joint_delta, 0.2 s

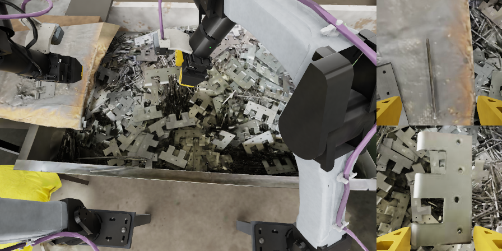R joints 28 130 121 -72 -30 -72, 377 48 235, -12 51 -85, 98 22 0, 51. L joints 20 91 69 -41 10 21, 367 356 233, 47 -1 -88, -5 -100 -2, 66. Camera 53 -3 661, 38 5 -92, 7 -100 -3

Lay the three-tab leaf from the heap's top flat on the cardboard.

R500500500500501500490 L481453466500666674518
